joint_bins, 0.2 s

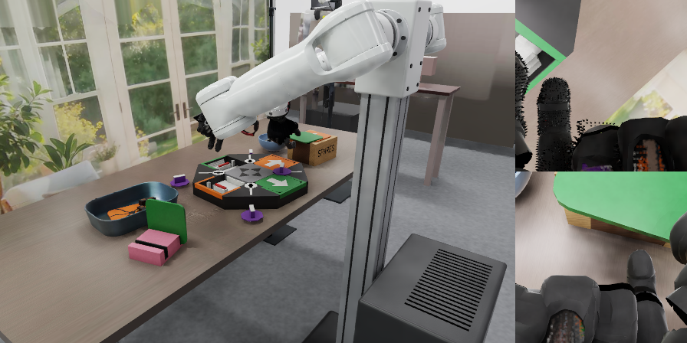R joints -15 -56 -12 -81 -29 -43 73, 410 -257 110, -42 -82 -39, -36 -24 90, 23, tips -7 -138 193, 4 -155 186, 0 -131 118, 8 -123 102, 20 -127 101. L joints 31 -63 -7 -84 56 25 -36, 554 34 123, -1 -1 -100, 99 -11 -1, 19, tips -26 146 188, -11 161 180, -19 132 96, -3 134 89, 8 132 78. Camera -325 938 550, 56 -73 -38, -79 -61 0

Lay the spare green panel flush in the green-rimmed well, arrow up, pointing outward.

128 121 122 133 133 128 133 75 128 128 128 128 128 128 128 128 128 128 128 128 128 128 128 128 128 128 128 128 128 128 56 128 128 128 128 128 128 128 128 128 128 128 128 128 128 128
